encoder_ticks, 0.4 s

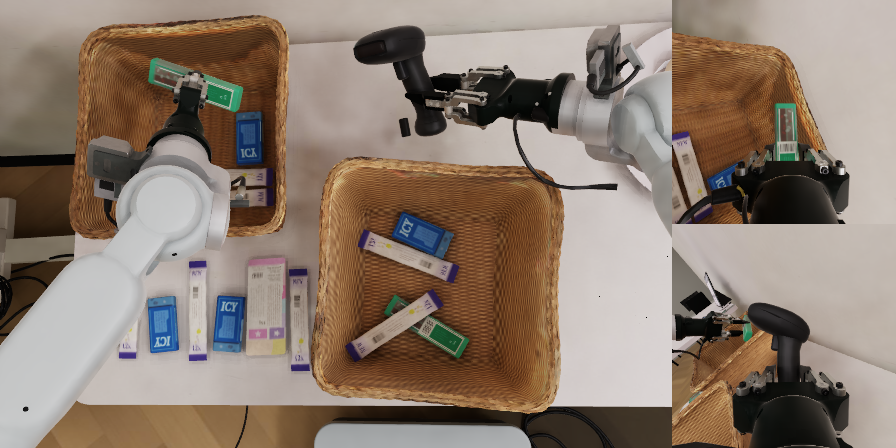R joints 9 72 -71 29 95 -15 -52, 721 10 181, 29 87 -40, 71 -48 -52, 35. L joints -1 -47 49 -75 -146 -27 -40, 740 315 178, 73 15 -66, 67 -34 66, 34. Camera 433 45 905, 15 10 -98, 0 -99 -10
2148,2869,1246,2381,3132,1872,1458,35,2041,1508,2602,1200,384,1742,1591,34

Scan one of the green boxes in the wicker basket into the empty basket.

2148,2869,1246,2381,3132,1872,1458,0,2077,1347,2531,1487,375,1685,1531,30
